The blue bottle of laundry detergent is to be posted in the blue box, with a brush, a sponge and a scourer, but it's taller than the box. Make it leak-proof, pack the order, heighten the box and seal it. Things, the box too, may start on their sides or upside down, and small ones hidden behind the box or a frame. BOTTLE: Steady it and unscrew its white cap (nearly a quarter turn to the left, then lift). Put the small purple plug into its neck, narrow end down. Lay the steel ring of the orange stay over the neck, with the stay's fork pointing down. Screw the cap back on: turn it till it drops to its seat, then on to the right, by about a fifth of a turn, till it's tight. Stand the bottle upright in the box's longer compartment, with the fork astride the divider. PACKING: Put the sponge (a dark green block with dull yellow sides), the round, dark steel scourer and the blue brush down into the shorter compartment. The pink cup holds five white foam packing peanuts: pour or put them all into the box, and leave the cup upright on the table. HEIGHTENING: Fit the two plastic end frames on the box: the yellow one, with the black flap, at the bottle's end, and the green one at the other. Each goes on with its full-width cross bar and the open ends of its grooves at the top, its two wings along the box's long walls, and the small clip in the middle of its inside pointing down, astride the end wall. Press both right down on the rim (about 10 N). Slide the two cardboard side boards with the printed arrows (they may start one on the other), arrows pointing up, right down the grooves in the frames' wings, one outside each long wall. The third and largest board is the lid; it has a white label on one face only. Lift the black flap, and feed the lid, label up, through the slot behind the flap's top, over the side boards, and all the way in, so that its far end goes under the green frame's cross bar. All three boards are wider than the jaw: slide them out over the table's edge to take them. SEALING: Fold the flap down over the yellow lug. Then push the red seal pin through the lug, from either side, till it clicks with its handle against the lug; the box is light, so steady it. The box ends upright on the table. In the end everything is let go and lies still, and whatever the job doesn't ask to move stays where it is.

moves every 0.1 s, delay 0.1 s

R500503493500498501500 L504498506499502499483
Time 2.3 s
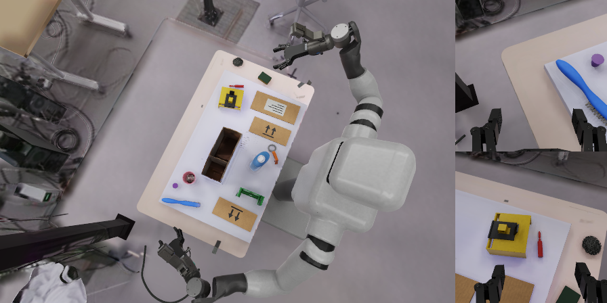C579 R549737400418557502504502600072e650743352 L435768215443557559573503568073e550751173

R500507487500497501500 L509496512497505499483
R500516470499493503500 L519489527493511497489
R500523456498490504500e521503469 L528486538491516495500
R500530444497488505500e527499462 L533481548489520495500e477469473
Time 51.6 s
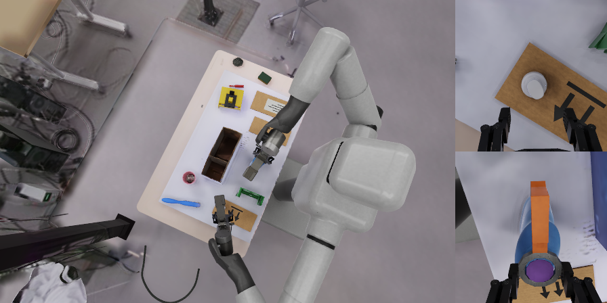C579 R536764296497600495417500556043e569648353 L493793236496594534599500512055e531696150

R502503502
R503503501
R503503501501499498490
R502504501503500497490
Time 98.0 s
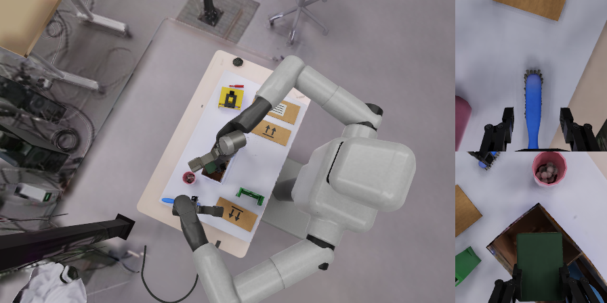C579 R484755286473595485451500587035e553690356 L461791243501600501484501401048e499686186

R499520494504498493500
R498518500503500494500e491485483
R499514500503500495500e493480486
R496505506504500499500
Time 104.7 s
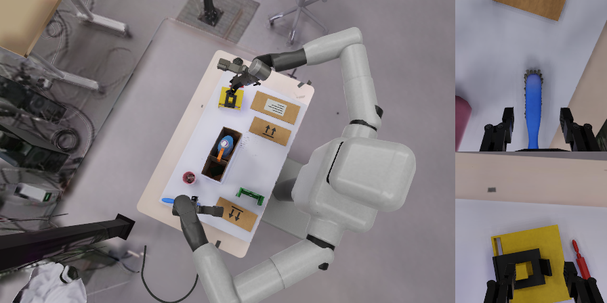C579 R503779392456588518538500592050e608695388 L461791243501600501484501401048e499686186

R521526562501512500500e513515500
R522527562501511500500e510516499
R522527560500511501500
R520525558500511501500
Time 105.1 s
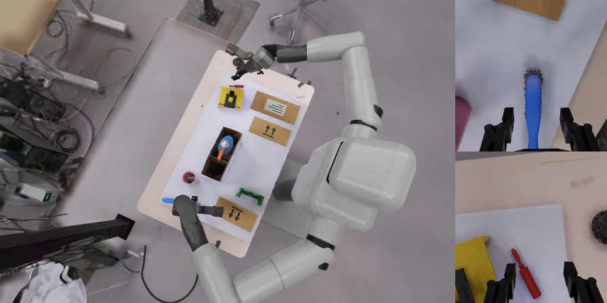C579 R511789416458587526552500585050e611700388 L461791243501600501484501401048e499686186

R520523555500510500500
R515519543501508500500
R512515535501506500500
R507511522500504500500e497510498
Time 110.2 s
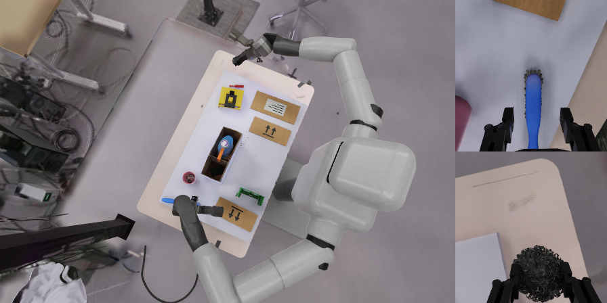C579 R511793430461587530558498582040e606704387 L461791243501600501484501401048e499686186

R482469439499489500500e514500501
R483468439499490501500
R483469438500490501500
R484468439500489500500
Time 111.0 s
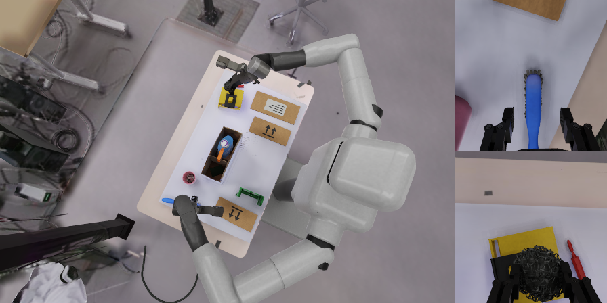C579 R499770382457588518533497594040e605701387 L461791243501600501484501401048e499686186

R483469437500489501500
R485470438500489500500
R484468439500488500500
R485472437500487500500
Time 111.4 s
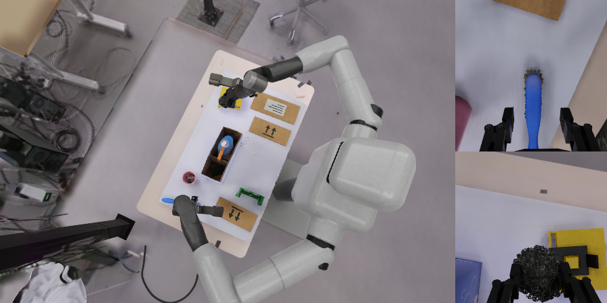C579 R493758357455589510518498598040e594701385 L461791243501600501484501401048e499686186

R486476437501486499500
R488483435501484498500
R488488434500483497500
R490494435500482496500e461480480
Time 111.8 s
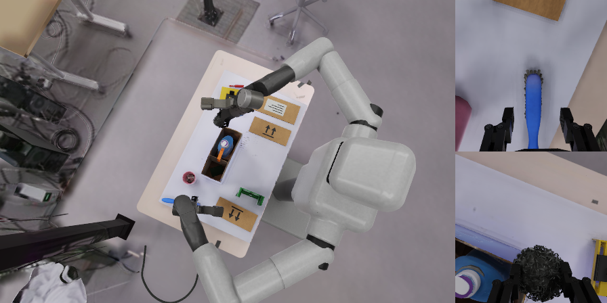C579 R488752330457590500496498600040e579697379 L461791243501600501484501401048e499686186

R491498435501481496500e461478476
R493502437502480496500
R494506436501480495500
R494506444500482496500
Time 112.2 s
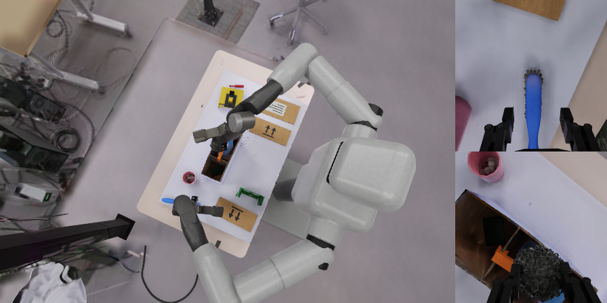C579 R485752303465593490467498595040e564692368 L461791243501600501484501401048e499686186

R495506450500484496500e473487470
R496508464501489496500e479482473
R496508477503493496500
R497515489504496494500
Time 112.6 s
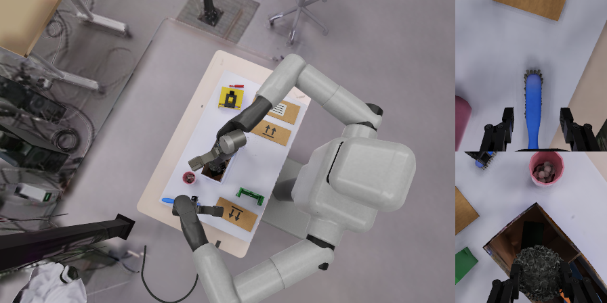C579 R484756287473595485451500587040e554690357 L461791243501600501484501401048e499686186

R499520494504498493500
R500519499503500493500e491487483
R500515500502500495500e493481486
R497505505503500499500
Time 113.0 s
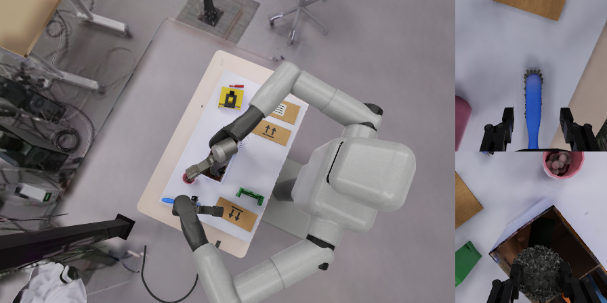C579 R484763284482598488449501586040e550688350 L461791243501600501484501401048e499686186

R499501503
hold
hold
hold
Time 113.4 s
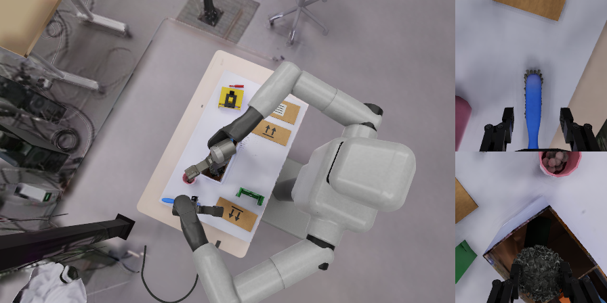C579 R484763285482598490449500586040e549685349 L461791243501600501484501401048e499686186

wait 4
R499504501
R499509502500501499500
R501520500502503496500e494497487
R502528500504505493500e490497477
R500530502504505494500
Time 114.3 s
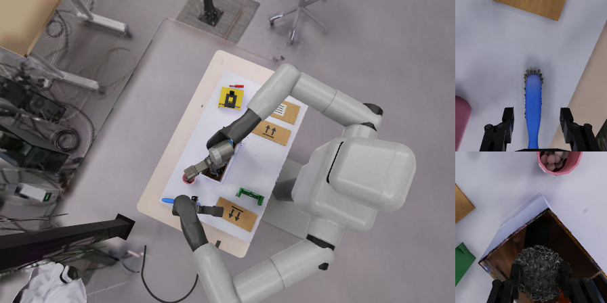C579 R484770285487599492453500588040e547686345 L461791243501600501484501401048e499686186

R498530503503505496500
R500532501502506496500
R501532499501506496500
R500532501501505497500
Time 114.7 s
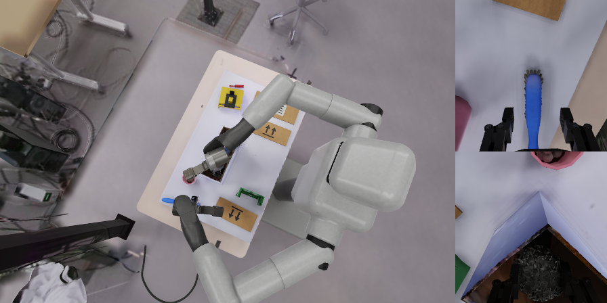C579 R483782285491600497460500592040e545691339 L461791243501600501484501401048e499686186

R501532500501505498500
R502528499500504498500
R503524499500503498500e501526497
R502518499e502524499
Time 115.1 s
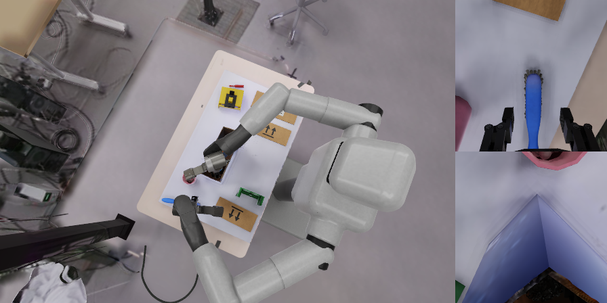C579 R483793286493600499465499594040e544698336 L461791243501600501484501401048e499686186

R504515497499502499500
R502507500
R501503500
hold
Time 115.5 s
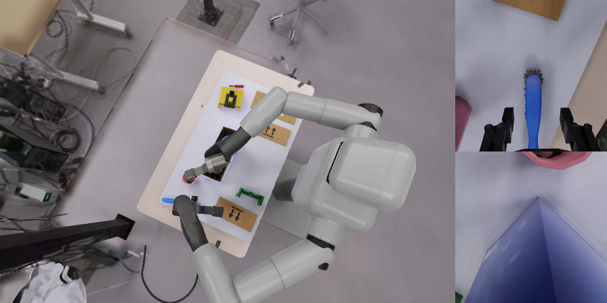C579 R484796285493600498466499594040e544703336 L461791243501600501484501401048e499686186

hold
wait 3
R500500500500500499516
R500500500500500500516
R500500500500500500511
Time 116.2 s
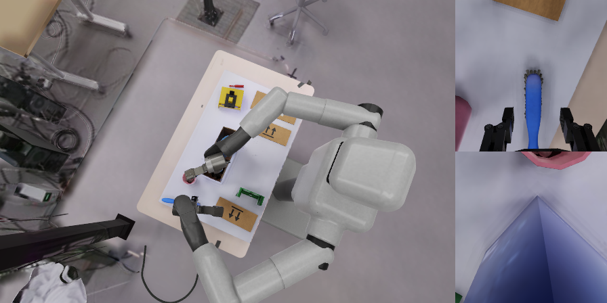C579 R484796285494600498467499594053e544703335 L461791243501600501484501401048e499686186

hold
hold
hold
hold
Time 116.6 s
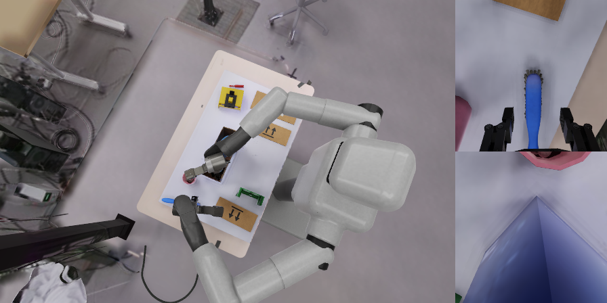C579 R484796285494600498467499594055e544703335 L461791243501600501484501401048e499686186

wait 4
L501506501500500500495
L502513501500499500495
L503519501
L503522500
L502520500
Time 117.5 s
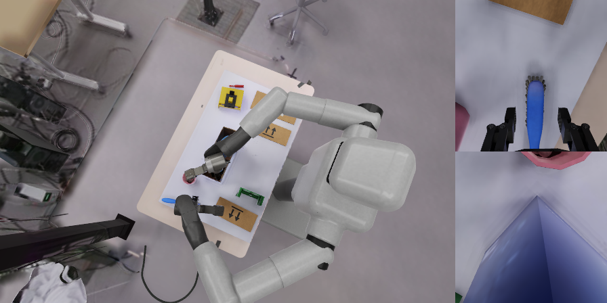C579 R484796285494600498467499594055e544703335 L462798244500600501485501401044e499688187

L502517499
L501515500
L501515499
L500512500e499511502
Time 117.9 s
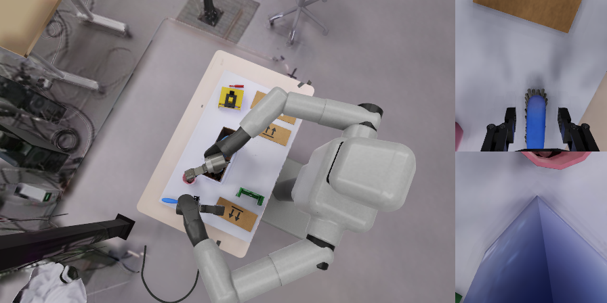C579 R484796285494600498467499594055e544703335 L462804244501600501485501401044e498692189

L500510500e500510501
L501505501
hold
hold
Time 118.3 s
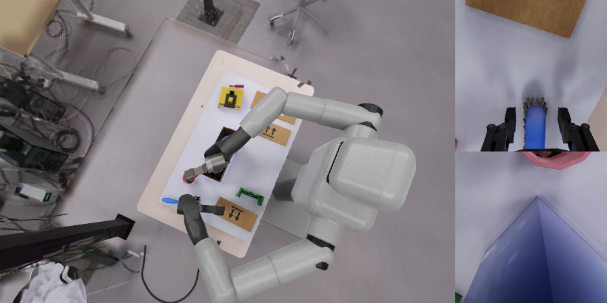C579 R484796285494600498467499594055e544703335 L462806243501600501485501401044e498694189

hold
L500500501500500501460
L500500501500500501460
L500500500500500500469
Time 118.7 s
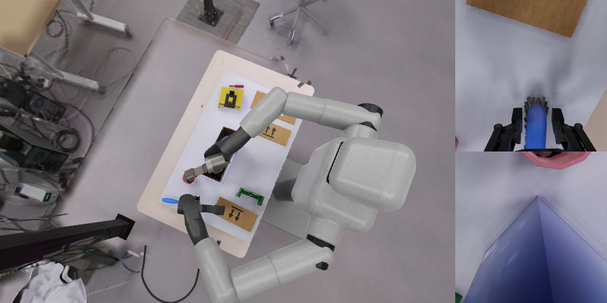C579 R484796285494600498467499594055e544703335 L462806244500600501485501401022e498694189

L500499500500500500479
L500499500500500500479
L500500500500500500479
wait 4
R500493500500499500500 L499492500
R499485500499498501500 L499484500
R497468502499495502500 L500470502501499499490
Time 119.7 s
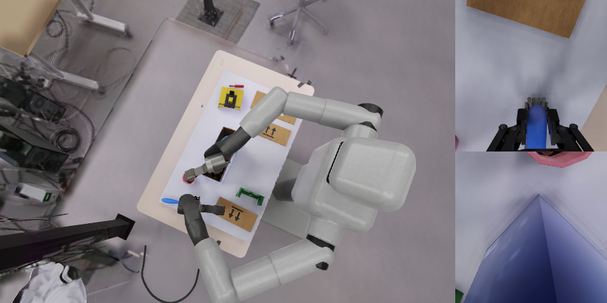C579 R484794285494600498465500594055e544700337 L462804243500600500485500401022e498692188

R498455502499494503500 L501462504502498498490
R498446501498492505500 L501466508504495497490
R499445502498490506500 L504475511506492495490
R498453502498492507500 L509475517511487490490e505500488
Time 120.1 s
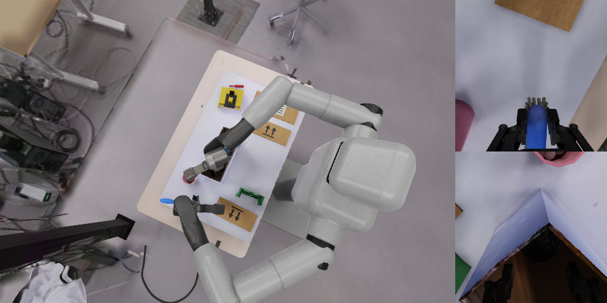C579 R484775286490599494455501589055e546691343 L464791246506600506492506400022e500688184

R498461501497495508500 L512470523514482487490e507501485
R497473507498496508500 L513466525516479485490
R494480513499497508500e511482516 L515464526516479484490
R488483528501497510500e515482522 L515458526516479482490
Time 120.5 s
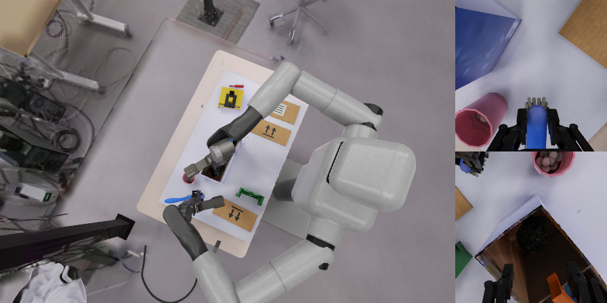C579 R483763287480597489450499586055e551685352 L471778257523592532524526407022e503688178

R482481544504496513500 L518454527516480481490
R485484553505495512500 L519449527515480480490
R490487552506492509500 L521445527514481479490
R500496554509490502500e520483519 L521442527513483478490
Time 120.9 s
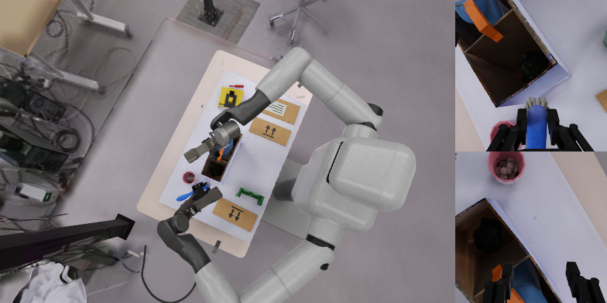C579 R476756308464593494443483581055e558680361 L479757269535573559560532426022e507688172

R507502555512489498500e516470509 L522442527514484477490
R511506564516486495500 L522443528514485476490
R516511568516485491500 L522446527513487475490
R520517569515485489500 L520453524512489477490
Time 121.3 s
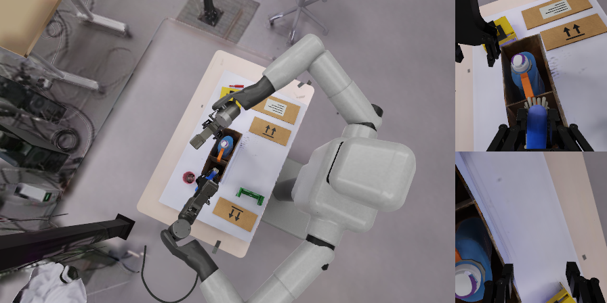C579 R481759330472596505426476563055e564671364 L488733281540545580584518448022e511689167

R522521567514484488500 L518461521511491479490e507511492
R527527562512484486500 L514473515508494485490e505510494
R528530560510485485500 L511481511506496489490
R528530556509486485500e501520511 L506496506503497493490
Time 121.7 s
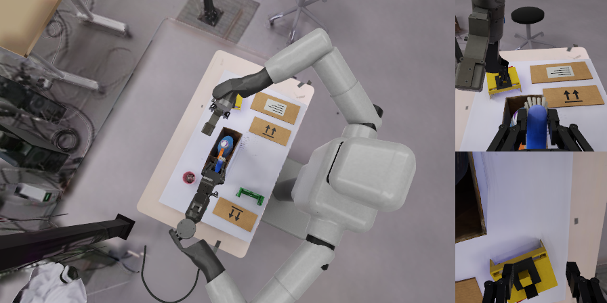C579 R491770355489598515409483538055e565667364 L494721288540524589591503459022e512691164

R526530552508487486500e502528515 L504508503501499497490
R522527536504491489500 L502513501
R517520530504492491500 L502513501
R511513522503495494500e502516507 L501508500
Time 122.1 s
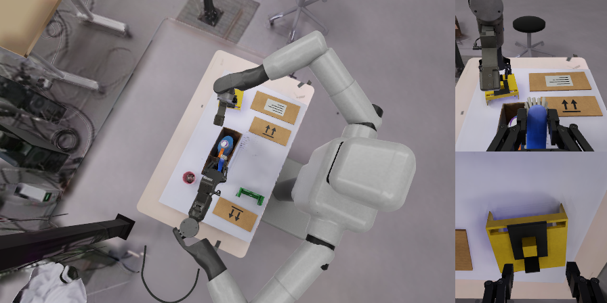C579 R500780372502597524402497522055e566673367 L495724288539522589591501460022e512692164

R507509514502497496500e504518509 L500503500
R502505504
hold
hold
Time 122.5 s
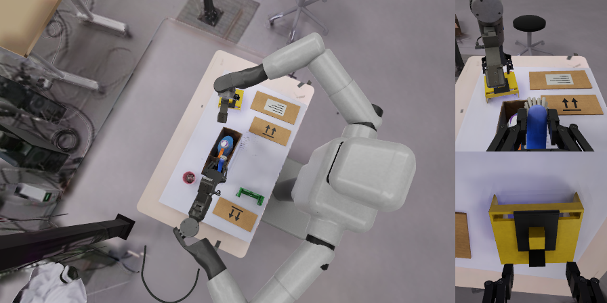C579 R502782375505597525402500519055e566677369 L494725288539523589592501460022e512692164

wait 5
L500504499
L500508497499501501490
L500517497
L499521499
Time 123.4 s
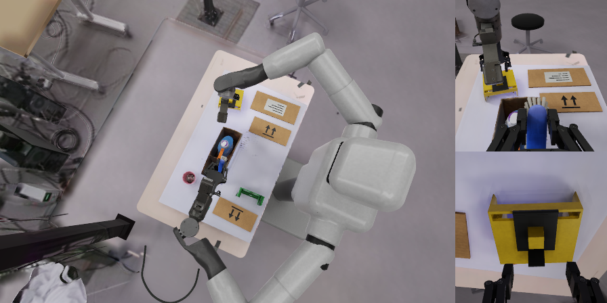C579 R502782375505597525402500519055e566677369 L495728288540523589591502458022e512693165

L500529500
L500532500
L501534499
L500533500
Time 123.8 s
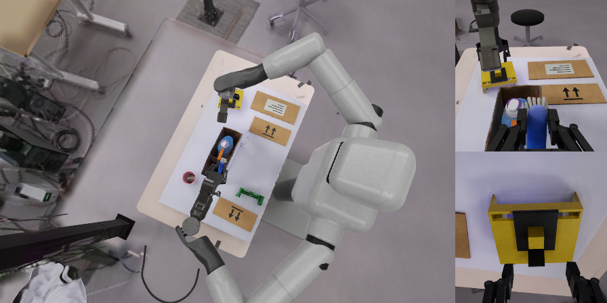C579 R502782375505597525402500519055e566677369 L495740288540523589591502458022e510696167

L500531500
L500528500e498514505
L500522500e499513503
L500515500
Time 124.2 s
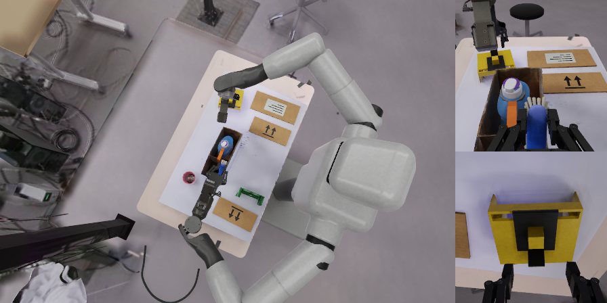C579 R502782375505597525402500519055e566677369 L495751287540524588591501458022e509700169

L499513500
L499513500
L500515500
L500515500
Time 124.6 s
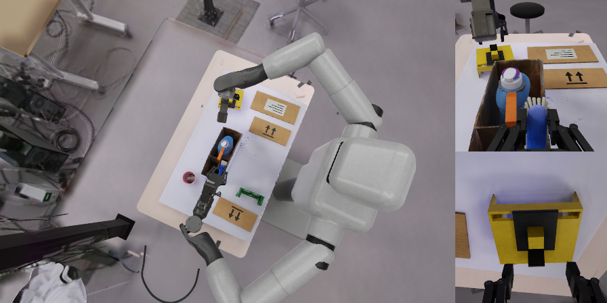C579 R502782375505597525402500519055e566677369 L495756287540523589591501458022e508702171

L500513500
L500511500
L500506500
L500502500
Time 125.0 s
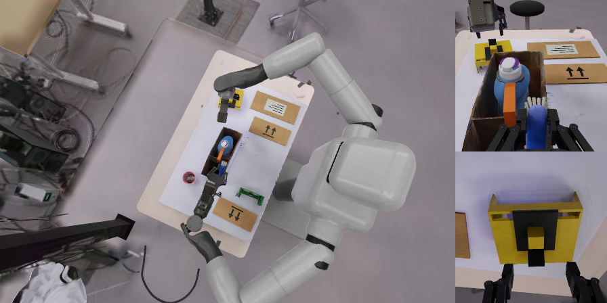C579 R502782375505597525402500519055e566677369 L495760287540524588591501458022e507704172

hold
hold
L499503500
L499506500
L500507500
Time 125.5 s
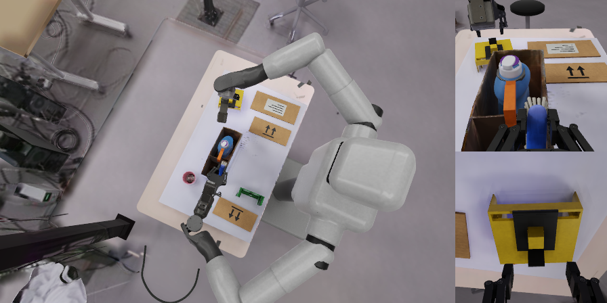C579 R502782375505597525402500519055e566677369 L494761288540524589591501459022e507704173

L501507500
L500508500
L500508500
L500508500
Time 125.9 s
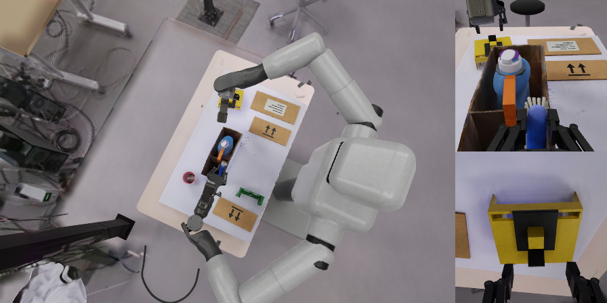C579 R502782375505597525402500519055e566677369 L494764288540524589591501459022e507706174

L500507500
L500507500
L500505500
L500500500
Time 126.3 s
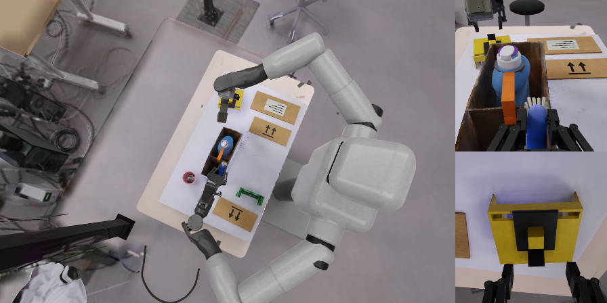C579 R502782375505597525402500519055e566677369 L495765288540523589591502458022e506706175

L500500500500500500490
hold
hold
hold
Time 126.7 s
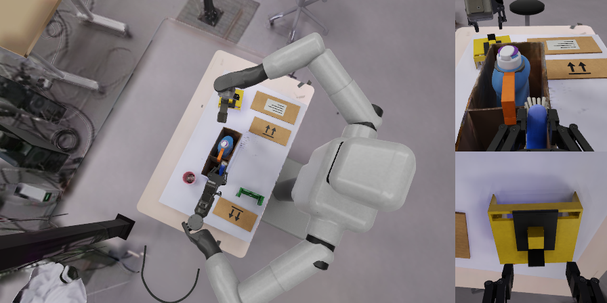C579 R502782375505597525402500519055e566677369 L495765288540523589591502458022e506706175

hold
L500500500500500500516
L500500500500500500516
L500500500500500500514
hold
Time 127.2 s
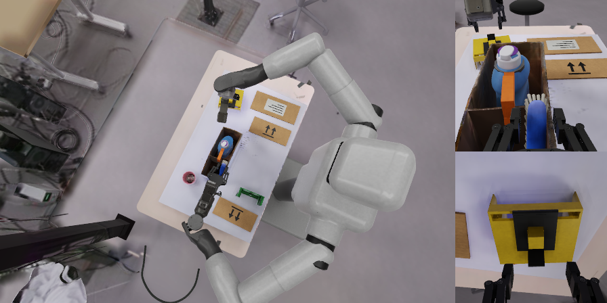C579 R502782375505597525402500519055e566677369 L495766288540523589591502458036e506706175

hold
hold
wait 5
L497499494500500500535
L494497488500500500535
